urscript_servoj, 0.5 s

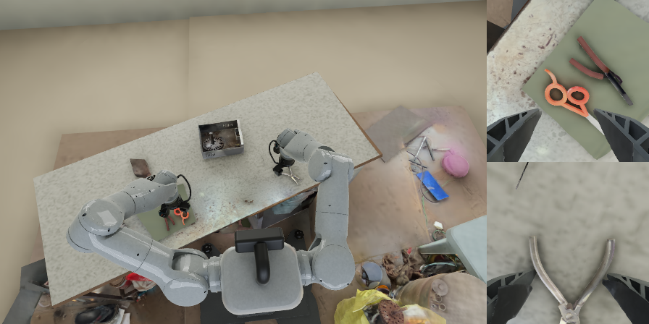R joints -163 78 108 -67 119 40 21, 498 -194 14, 0 0 -100, 64 -77 0, 79. L joints 123 43 -92 -117 59 -43 -7, 318 308 80, 0 0 -100, 42 91 0, 60. Camera -97 45 1282, 46 -3 -89, -8 -100 -1
servoj([-2.8473, 1.3624, 1.8935, -1.1658, 2.0835, 0.6981, 0.3751]) # right
rq_move(0) # right
servoj([2.1411, 0.7478, -1.5989, -2.0370, 1.0320, -0.7551, -0.1139]) # left
rq_move(62) # left

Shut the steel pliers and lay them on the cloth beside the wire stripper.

servoj([-2.8450, 1.3925, 1.8449, -1.1562, 2.1237, 0.6726, 0.3968]) # right
rq_move(60) # left
